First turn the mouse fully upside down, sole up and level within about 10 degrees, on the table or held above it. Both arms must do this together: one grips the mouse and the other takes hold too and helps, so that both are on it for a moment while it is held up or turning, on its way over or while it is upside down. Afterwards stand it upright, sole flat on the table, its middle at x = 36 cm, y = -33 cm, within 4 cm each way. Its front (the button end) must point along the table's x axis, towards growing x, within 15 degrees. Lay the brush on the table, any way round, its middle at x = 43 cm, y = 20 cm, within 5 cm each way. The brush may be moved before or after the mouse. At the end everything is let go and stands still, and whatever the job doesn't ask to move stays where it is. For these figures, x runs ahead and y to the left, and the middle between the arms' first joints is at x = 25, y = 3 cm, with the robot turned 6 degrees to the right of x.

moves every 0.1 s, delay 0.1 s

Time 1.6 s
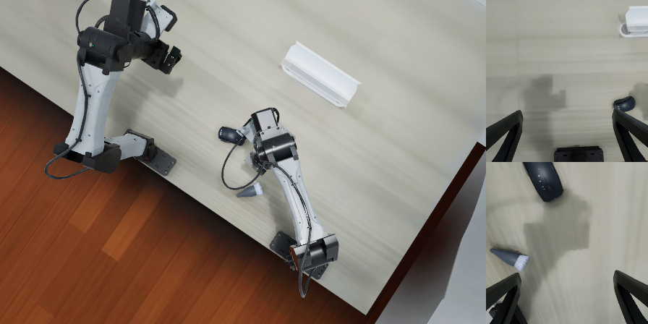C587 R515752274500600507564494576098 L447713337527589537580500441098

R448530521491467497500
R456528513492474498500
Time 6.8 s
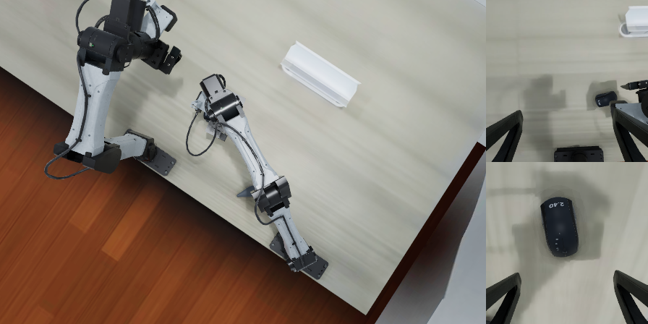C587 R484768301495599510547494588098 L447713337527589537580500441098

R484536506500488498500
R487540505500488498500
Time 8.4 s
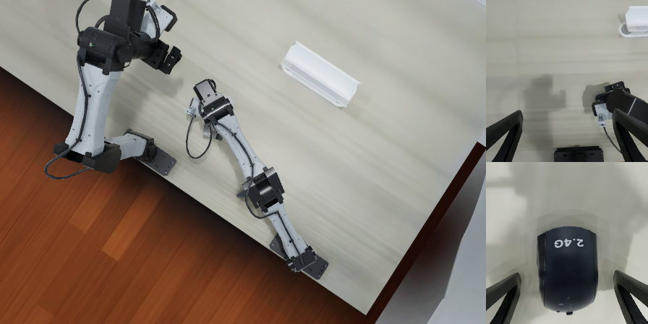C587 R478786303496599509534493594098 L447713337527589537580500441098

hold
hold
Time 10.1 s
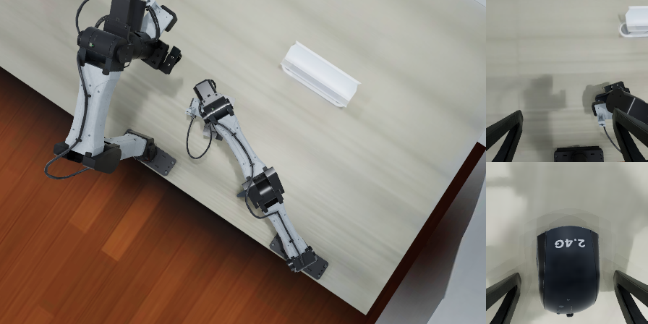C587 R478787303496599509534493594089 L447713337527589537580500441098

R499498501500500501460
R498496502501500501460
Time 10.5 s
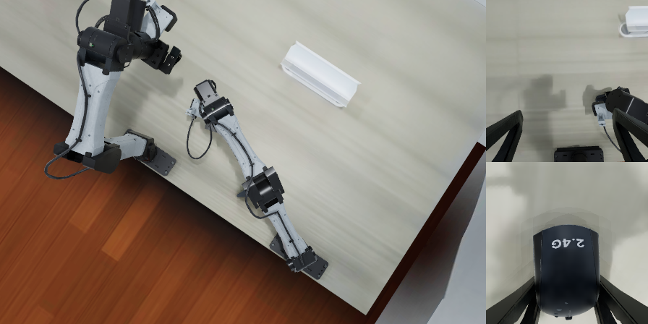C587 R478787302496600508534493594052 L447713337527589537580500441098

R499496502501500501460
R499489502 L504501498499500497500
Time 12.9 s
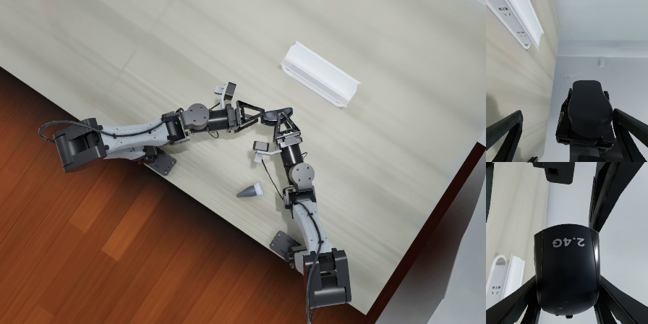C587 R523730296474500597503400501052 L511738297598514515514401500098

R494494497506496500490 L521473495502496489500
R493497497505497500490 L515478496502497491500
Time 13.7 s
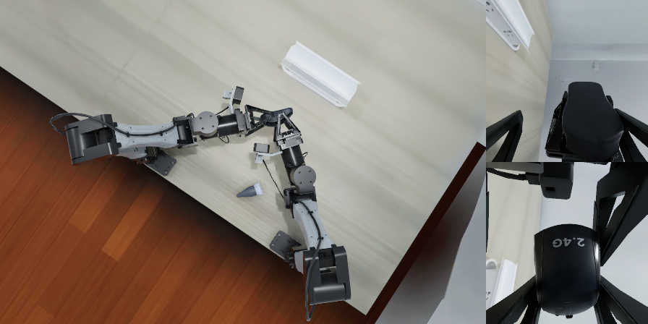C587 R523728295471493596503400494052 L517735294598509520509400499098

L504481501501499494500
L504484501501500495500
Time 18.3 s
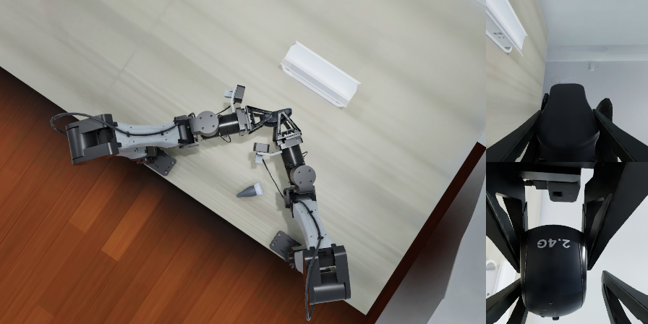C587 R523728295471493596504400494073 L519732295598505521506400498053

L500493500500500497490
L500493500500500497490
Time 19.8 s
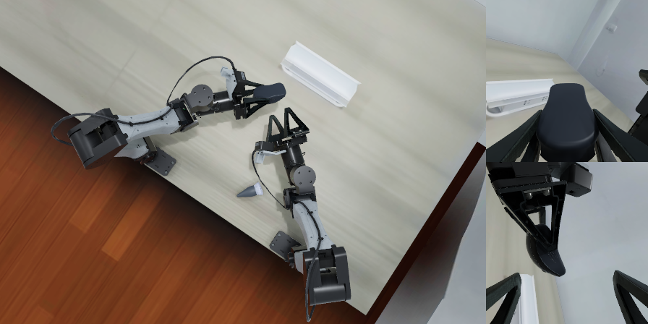C587 R523727295472493596542410506098 L515733311597507521522464410053

R500505501476498570500 L502484502535502501490
R501505501480499560500 L502484502522501499490
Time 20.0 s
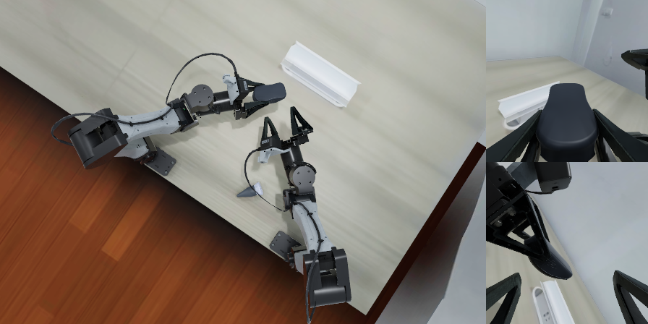C587 R523727295472495596571432517098 L515732311598507520521487403053

R501504502486500540500 L502485502513501497490
R501503502491500524500 L502484503508501496490
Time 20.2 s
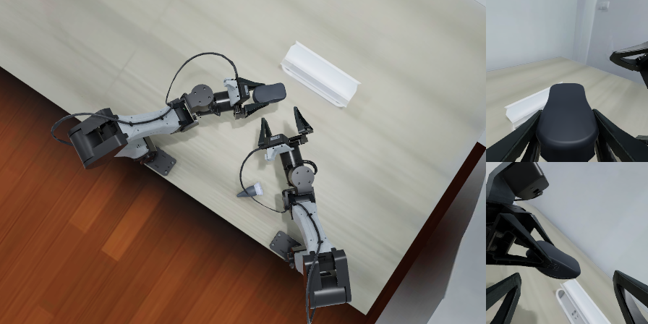C587 R523728295473496596586455523098 L515732311598507520520497402053

R500502501495500512500 L502485503505501495490
R500501501497501506500 L502485503504500495490
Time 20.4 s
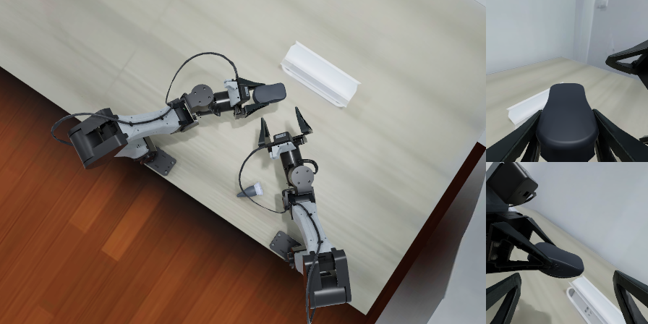C587 R523728295473497596591466524098 L515732311598506520520500402053

R500501501498501504500 L501486502503500495490
R500500501498501502500 L500490501502500497490
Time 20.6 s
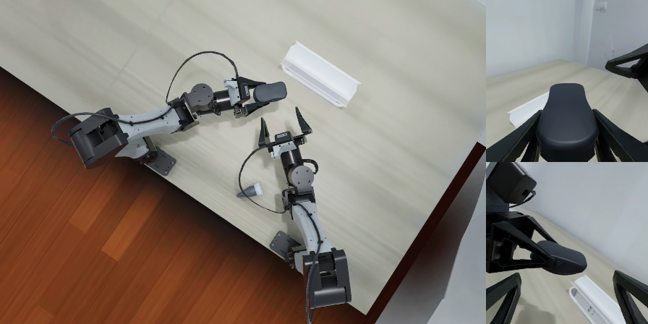C587 R523729295473497596592469525098 L515730311598504520520501402053

L500494501
L500497500
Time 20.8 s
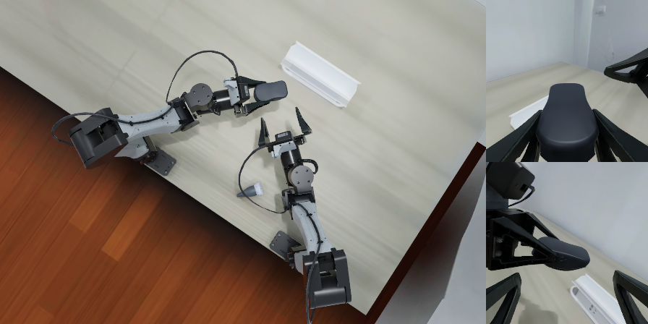C587 R523729295473498596592471525098 L515729311598503520520502402053

hold
hold
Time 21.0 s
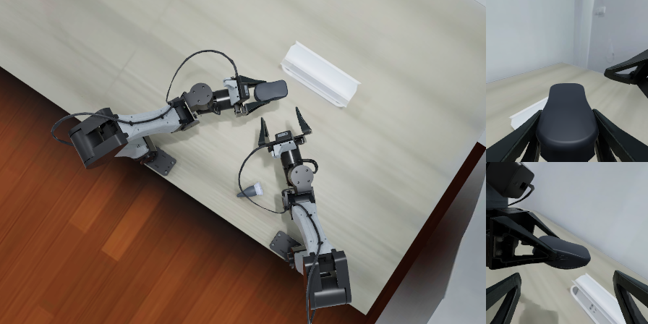C587 R523729295474498596593471525098 L516729311598502520520502402053

hold
hold
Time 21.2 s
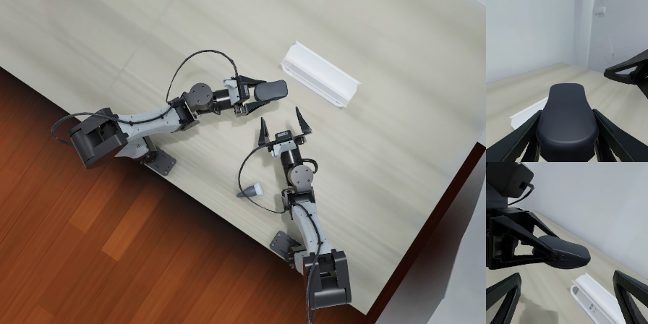C587 R523729295474498597593471524098 L516729311598502520520502402053

hold
R500500500497500510500 L499500500490500498490
R500500500494499521500 L499500500482500496490
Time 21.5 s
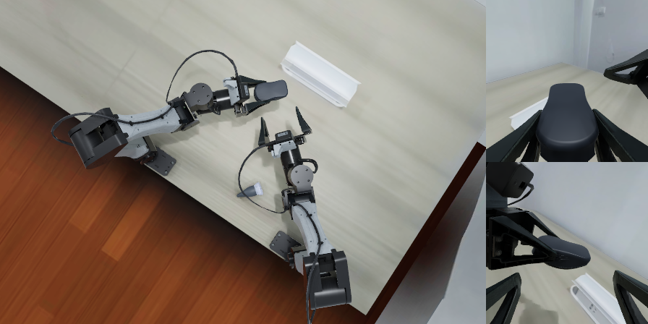C587 R523729295474498597593472525098 L516729311598502520520502402053

R500500500489499540500 L500500499465500493490
R501500500485499555500 L500500500452500491490
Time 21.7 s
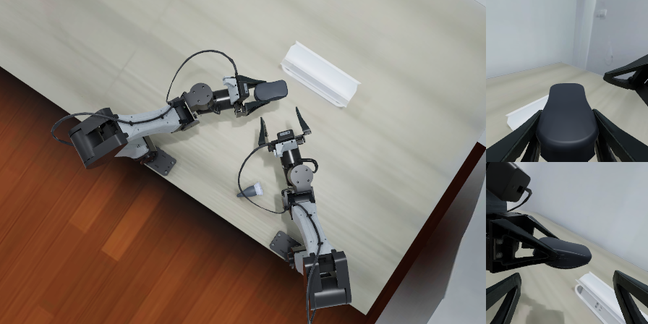C587 R523729295474499597594478525098 L515729311598502520520497402053

R501500500482500565500 L500500497443500489490
R501500500481500571500 L500500495438500488490
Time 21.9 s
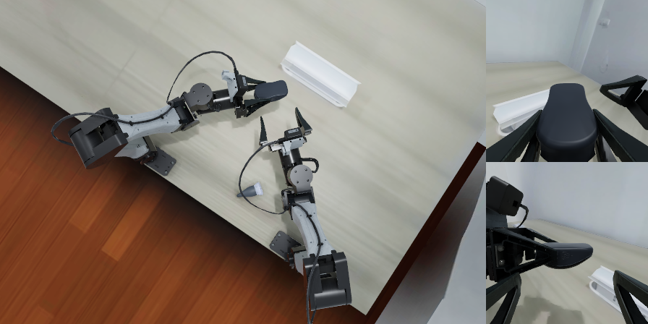C587 R523729295474499597596509526098 L515729312598502520520471406053

R501501500481500574500 L501500491436500488490
R501503501481501575500 L501500487435500488490
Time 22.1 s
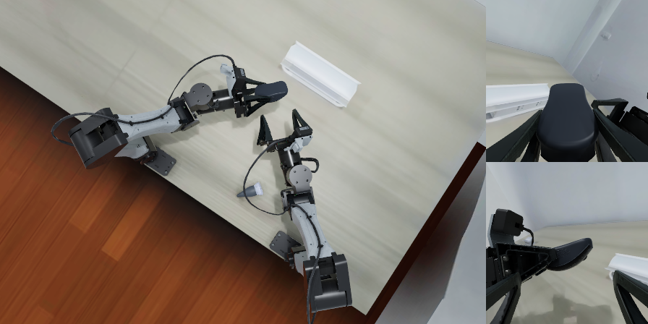C587 R523728295475499597587543523098 L515729312598502520518444419053

R502503501481501575500 L502501482436500488490
R502502501481501576500 L502503480438499489490
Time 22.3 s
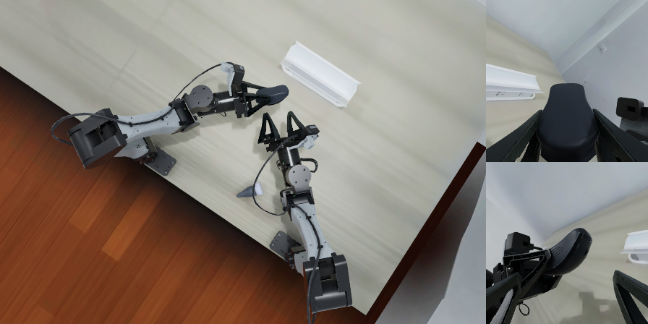C587 R523729295476500597566573517098 L516728309598502519513422439053

R502501500484502566500 L501506480444498491490
R502501500487502555500 L500507481451497493490
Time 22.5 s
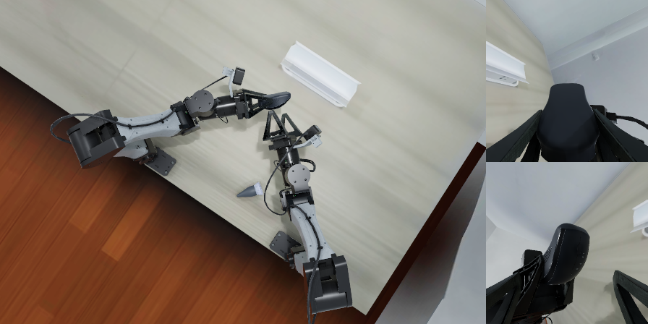C587 R523729295477500597536593508098 L518728306598501518507407463053

R501502500491501536500 L499509482466497496490
R501501501495501521500 L498510483479497499490
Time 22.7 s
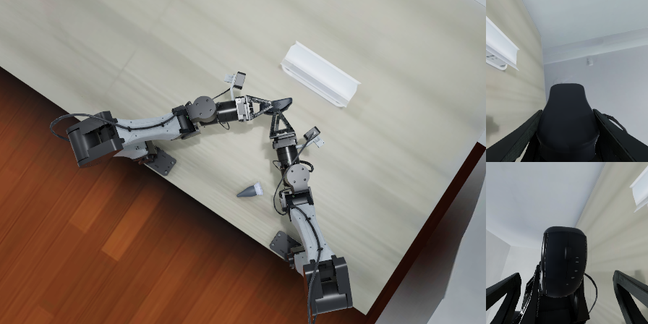C587 R522729295478501597511599502098 L519727302598500517503401484053

R501501501498501510500 L498511485488496501490
R501500501499500505500 L498511487493496502490
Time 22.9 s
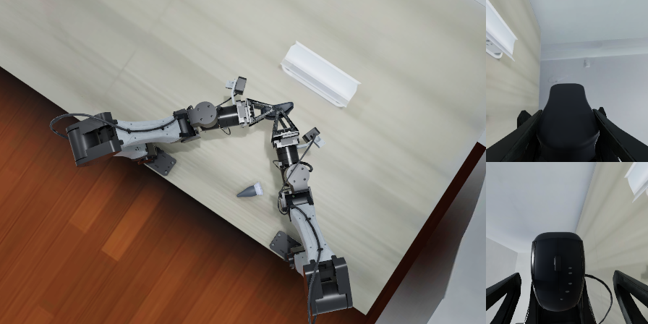C587 R522729295478501598501600499098 L519727298598500517501400493053

L497511491495496502490
L496512495496497503490
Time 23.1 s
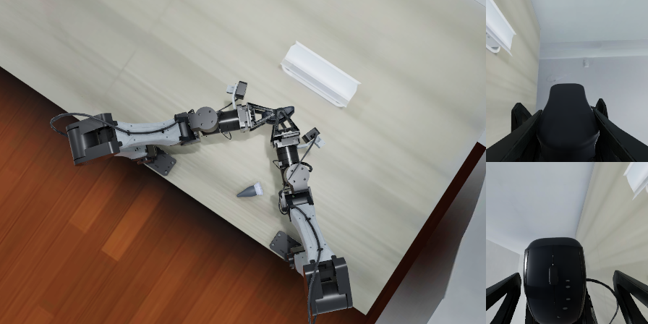C587 R522729295478501598498600498098 L520727295598500518501400495053

L495512499497497503490
L495512500498497503490
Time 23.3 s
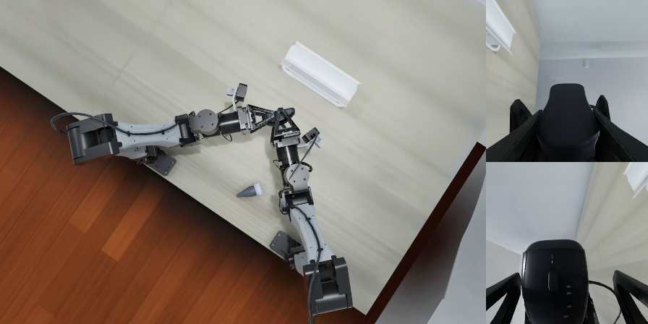C587 R522729295478501598497600498098 L520727295598500518501400496053

L495512500498498503490
L496512499498499503490
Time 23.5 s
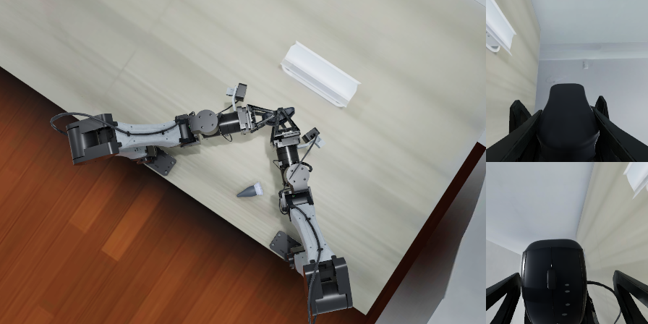C587 R522729295478501598497600498098 L520727295598500519500400496053

L496512499498499503490
L496512499498499503490
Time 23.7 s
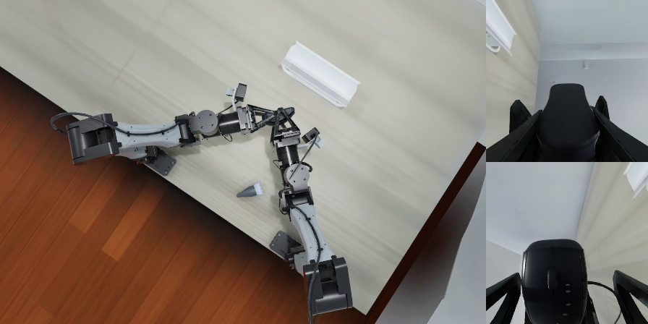C587 R522729295478501598497600498098 L520727295598500520501400497053

L496510499498499503490
L498506500
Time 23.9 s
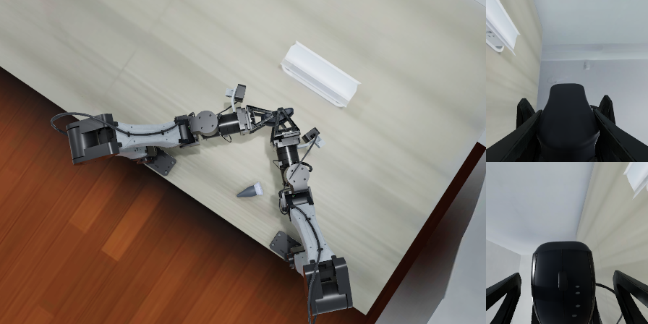C587 R522729295478501598497600498098 L519729295598502520502400497053

L499503500
L500503500
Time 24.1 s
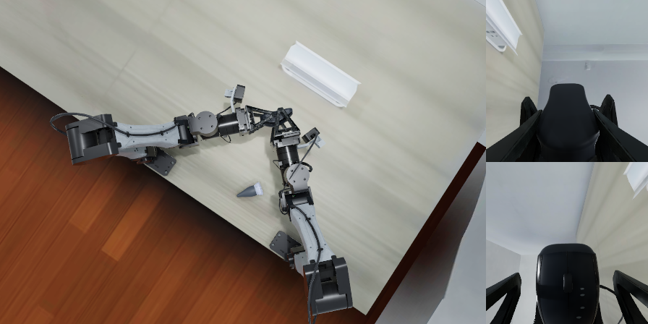C587 R522729295478501598497600498098 L519729295598502521503400498053

L500503500
hold
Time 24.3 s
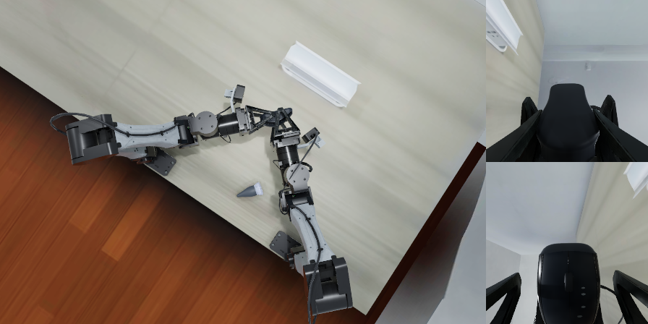C587 R522729295478501598497600498098 L519730295598503521503400498053

hold
hold
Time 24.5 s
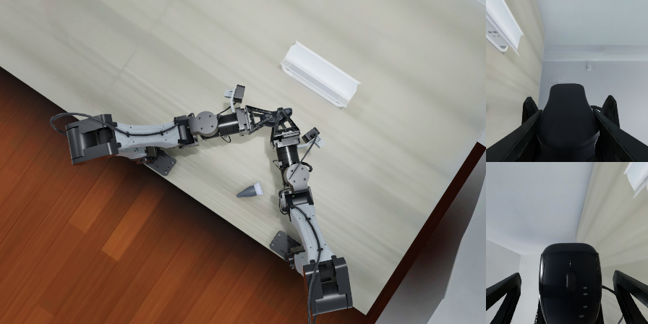C587 R522729295478501598497600498098 L519730295598503521503400498053

hold
hold
R500501500500500500460
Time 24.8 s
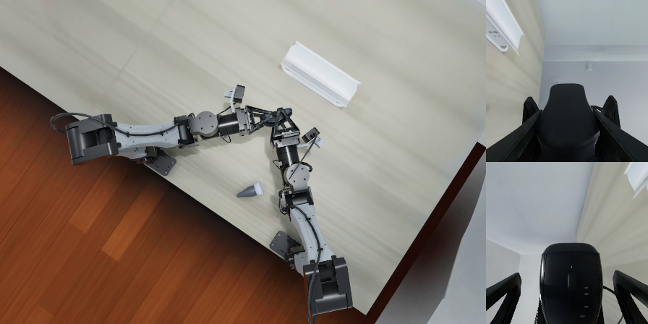C587 R522729295478501598497600498098 L519730295598503521503400498053

R500501500500500500460
R500500500500500500460
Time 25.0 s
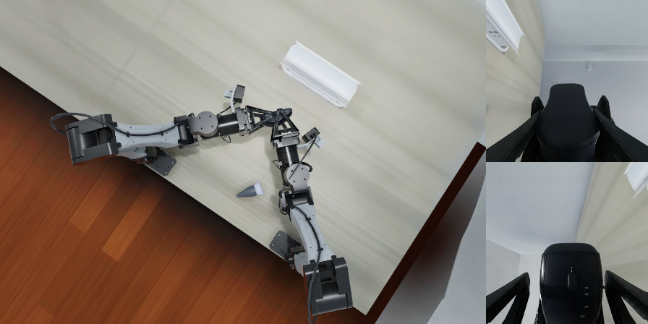C587 R522729295478501598498600498069 L519730295598503521503400498053

R500500500500500500460
R500498500501500500460
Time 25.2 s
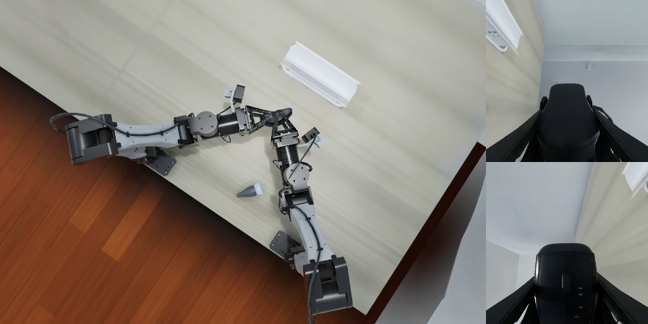C587 R522730295478502598498600497051 L519730295598503521503400498053

R500498500501501500460
R500498500501501500460
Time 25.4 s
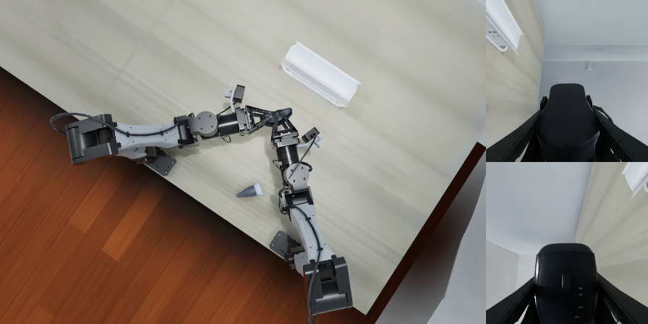C587 R522730295478502598498600497051 L519730295598503521503400498053

R501498500 L500501500500500500522
R501498500 L500501500500500500522
